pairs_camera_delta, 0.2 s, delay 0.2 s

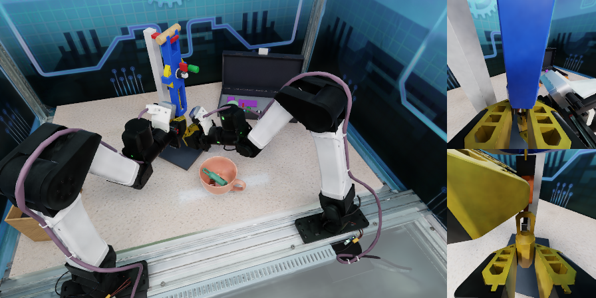R -122 -48 831, -92 -6 38, 31 -72 62, 22. L -134 -94 772, 42 -64 65, 91 32 -27, 17. Camera 694, 0 -66 -75

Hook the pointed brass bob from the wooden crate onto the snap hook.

R: position x=-1 y=+6 z=+8 rotation rx=-0.1 ry=-0.2 rz=-0.4 grip=-22 | L: position x=+0 y=+0 z=+0 rotation rx=+0.0 ry=-0.1 rz=+0.0 grip=-17
